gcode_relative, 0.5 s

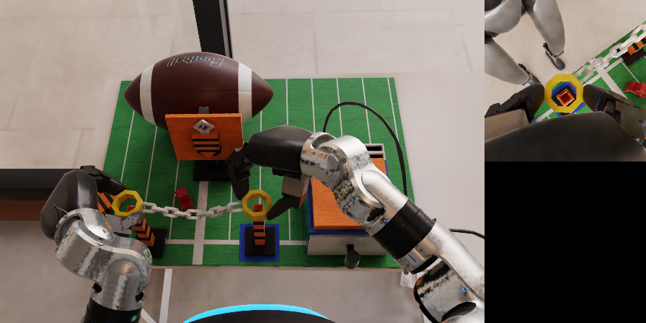R 303 -1 152, -44 35 -83, 63 78 -1, 39, tips -14 60 129, -15 108 127, -48 44 59. L 309 182 155, 31 -50 -81, 83 55 -2, 39, tips 11 63 125, 12 111 132, 47 44 55. Camera 3 -6 757, 52 3 -85, -3 -100 -5

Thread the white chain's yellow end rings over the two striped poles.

T1 G91 G1 X1.0 Y-0.3 Z-3.5 A-0.1 B-0.1 C0.5 S0.0
T2 G91 G1 X1.3 Y0.8 Z-2.7 A0.0 B0.0 C0.0 S0.0
